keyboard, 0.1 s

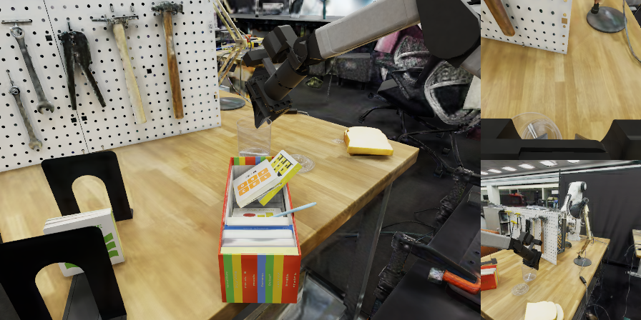R 54 303 754, -46 70 55, 77 0 64, 40. Camera 383, -1 48 88, 100 3 0

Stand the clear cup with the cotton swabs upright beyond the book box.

-
